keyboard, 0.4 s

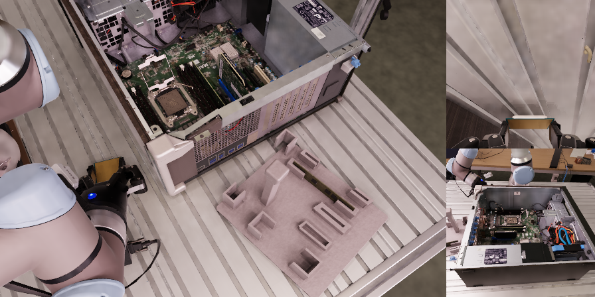R -212 592 256, -22 58 78, -96 0 -28, 52. Camera 617, 0 89 45, 100 -1 0

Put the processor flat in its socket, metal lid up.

> a2 r18 s24 k6 e9 j15 x40
